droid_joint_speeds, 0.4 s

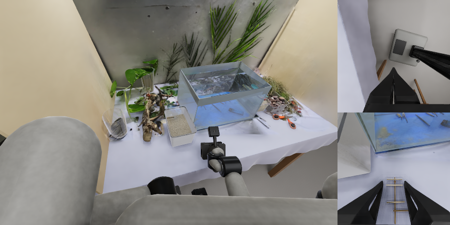R joints 33 6 -10 -124 -8 44 -1, 473 -126 21, 74 7 -67, 9 -100 0, 50. L joints -4 49 -76 -139 3 77 1, 194 27 48, 6 -20 -98, -97 -26 -1, 0. Torso joints 672. Base. Camera 68 62 663, 70 1 -72, 2 -100 1

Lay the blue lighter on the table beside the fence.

[-0.11, 0.25, 0.17, -0.54, 0.09, 0.70, -0.28, 0.44, 0.00, 0.00, 0.00, 0.00, 0.00, 0.00, 0.00, 1.00, 0.000, 0.000, 0.000, 0.000]
